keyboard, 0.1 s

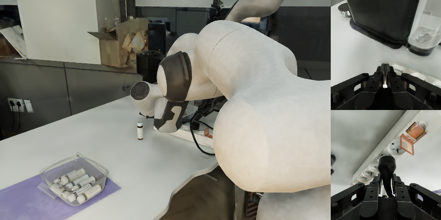R 132 447 1029, -62 79 -1, 1 -1 -100, 18. L -41 494 1127, 14 63 76, 98 1 -19, 2. Camera 555, 0 38 93, 100 0 0

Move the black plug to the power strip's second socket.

R> f3 x18
